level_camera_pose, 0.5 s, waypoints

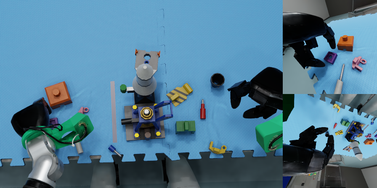R 222 850 224, -33 93 -16, -77 -17 61, 20, tips -2 69 133, -3 97 131, -43 38 56. L -234 994 218, 1 100 0, 24 0 -97, 58, tips 7 -52 136, 5 -116 137, -37 -38 67. Camera 1040, 0 96 29, 100 0 0
R556712306467593484423483561020t500500500i500500500m500500500 L442748305501600500524500403058t500500500i500500500m500500500

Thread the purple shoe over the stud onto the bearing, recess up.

R556713306467593484423483562027t500501500i500499500 L441749305500600501524500403065
